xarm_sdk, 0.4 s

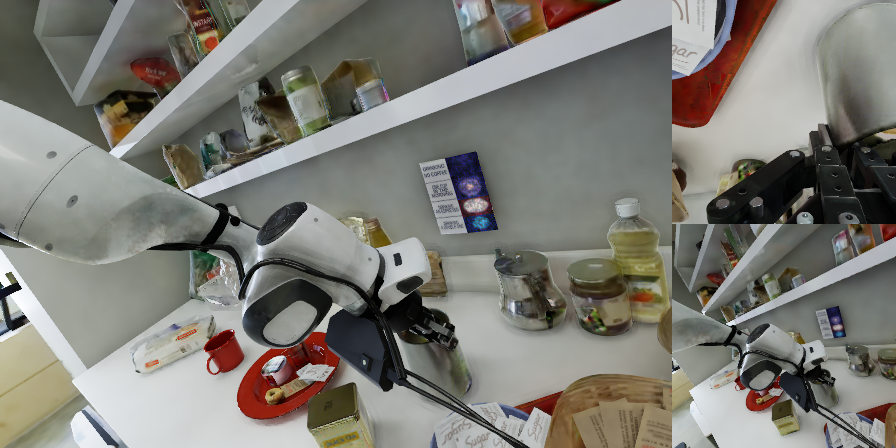R 661 -351 111, 48 -15 -87, 31 95 1, 7. Camera 283 -613 477, 67 70 -25, 60 -71 -37
arm.set_servo_cartesian([661.4, -351.0, 111.3, 179.4, 29.8, 161.6])
arm.set_gripper_position(66)

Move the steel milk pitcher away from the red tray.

arm.set_servo_cartesian([659.4, -349.8, 111.0, 179.5, 29.6, 161.9])
arm.set_gripper_position(3)
